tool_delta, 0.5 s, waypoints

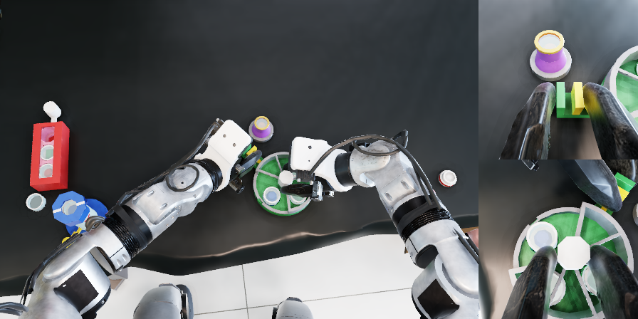R 80 679 218, -68 72 10, 15 1 99, 22. L 16 692 276, 58 56 60, 72 0 -70, 19. Camera 723, 0 94 35, 100 0 0

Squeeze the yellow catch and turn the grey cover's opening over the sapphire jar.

R501496500511501490518 L500502503496499502481
